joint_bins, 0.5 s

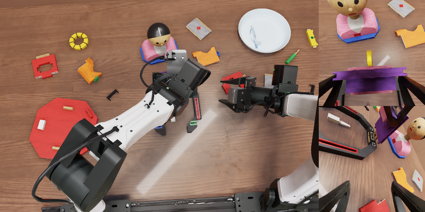R joints -9 105 40 3 -61 -97, 344 -156 53, 40 80 -44, 82 -9 57, 59. L joints -43 105 67 -18 -26 -32, 379 1 99, 66 -4 -75, -6 -100 0, 80. Camera 30 52 850, 33 0 -94, -6 -100 -2

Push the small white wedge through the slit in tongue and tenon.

128 128 128 128 128 128 163 128 128 128 128 128 128 110
